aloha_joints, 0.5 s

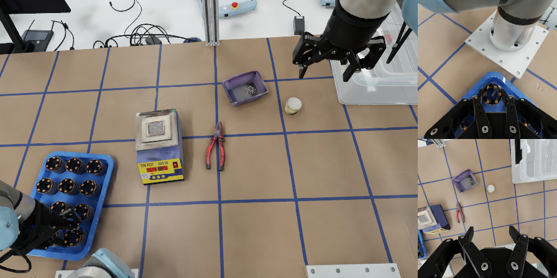R joints 91 -89 84 -87 -91 11, 509 -242 365, 0 -1 -100, -18 -98 1, 87. L joints -42 -77 -144 -71 94 189, 216 441 54, -30 -23 -93, -61 80 0, 51. Camera 179 -8 793, 41 4 -91, -3 -100 -6
[-0.733, -1.341, -2.505, -1.240, 1.641, 3.302, 0.58, 1.583, -1.547, 1.468, -1.519, -1.586, 0.197, 0.99]

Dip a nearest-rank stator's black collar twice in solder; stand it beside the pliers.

[-0.732, -1.268, -2.449, -1.366, 1.641, 3.303, 0.12, 1.583, -1.547, 1.468, -1.519, -1.586, 0.197, 0.99]
